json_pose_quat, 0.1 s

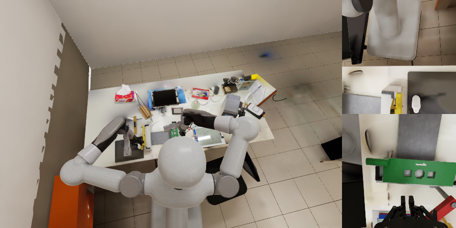R 381 -30 135, 0 15 -99, 98 21 3, 7. L 289 277 154, -16 -27 -95, -16 96 -24, 27. Camera -80 33 1331, 46 1 -89, 0 -100 -1
{"right": {"position": [0.381, -0.030, 0.135], "rotation": [0.050, -0.625, -0.777, -0.058], "gripper": 0.007}, "left": {"position": [0.289, 0.277, 0.154], "rotation": [0.088, 0.072, -0.985, 0.128], "gripper": 0.027}}

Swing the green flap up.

{"right": {"position": [0.365, -0.019, 0.133], "rotation": [0.047, -0.513, -0.856, -0.025], "gripper": 0.033}, "left": {"position": [0.350, 0.279, 0.179], "rotation": [0.042, 0.125, -0.989, 0.070], "gripper": 0.028}}
